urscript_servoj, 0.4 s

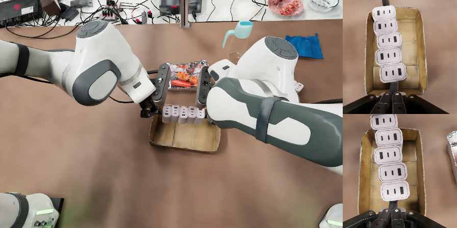R joints 131 28 -78 -135 62 142 -75, 327 -80 157, 6 29 -95, 99 -15 1, 0. L joints 2 7 -52 -136 -15 151 62, 334 89 173, -4 -29 -96, -99 16 0, 0. Camera 7 0 782, 46 7 -89, 4 -100 -5
servoj([2.2890, 0.4804, -1.3695, -2.3548, 1.0832, 2.4781, -1.3131]) # right
rq_move(255) # right
servoj([0.0319, 0.1169, -0.9060, -2.3803, -0.2564, 2.6285, 1.0856]) # left
rq_move(255) # left

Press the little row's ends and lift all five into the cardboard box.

servoj([2.3678, 0.4264, -1.4497, -2.3683, 1.0740, 2.4856, -1.3272]) # right
servoj([-0.0376, 0.2186, -0.8792, -2.3028, -0.1826, 2.6702, 0.9899]) # left
